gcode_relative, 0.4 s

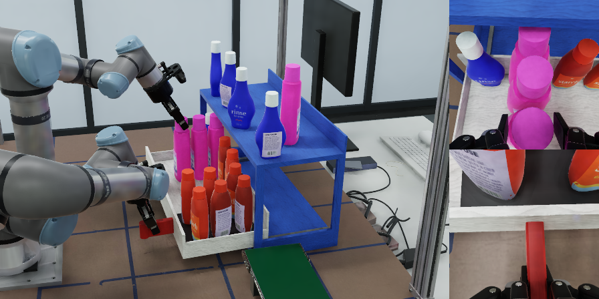R 387 357 66, 31 2 -95, 6 -100 0, 18. L 519 661 247, 50 6 -87, 12 -99 0, 52. Camera 269 -1102 1005, 19 88 -43, 98 -21 0

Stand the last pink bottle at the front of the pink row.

T1 G91 G1 X0.0 Y0.0 Z0.0 A0.0 B0.0 C0.0 S0.1
T2 G91 G1 X-5.9 Y-4.5 Z40.6 A0.0 B0.0 C-0.5 S51.9
